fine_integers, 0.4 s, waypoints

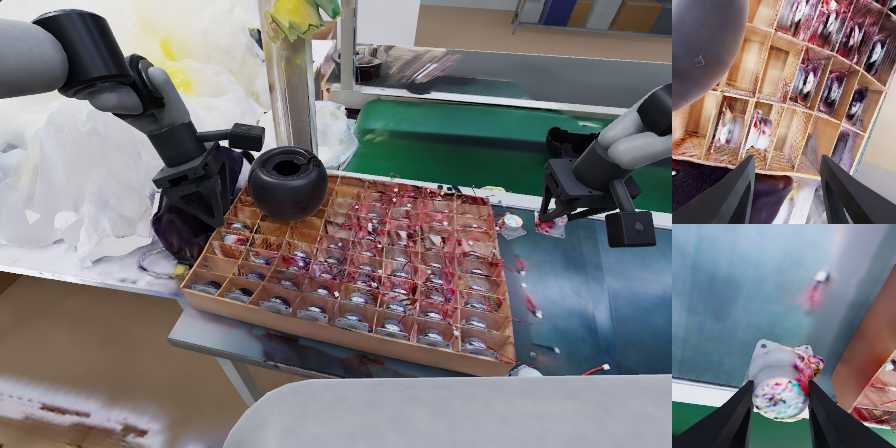R 429 -283 91, 16 3 -99, -4 100 3, 33. L 417 234 120, -20 -28 -94, -97 -6 23, 41. Base. Camera 62 60 459, 70 0 -72, -1 -100 -1
42894,-28314,9134,-514,29764,479,3326,41704,23362,12006,20660,-18756,578,4061,0,0,0

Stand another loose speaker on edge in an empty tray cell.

40941,-20791,14419,-3285,27547,859,2232,39849,21046,17042,22886,-13574,-2140,4216,0,0,-5
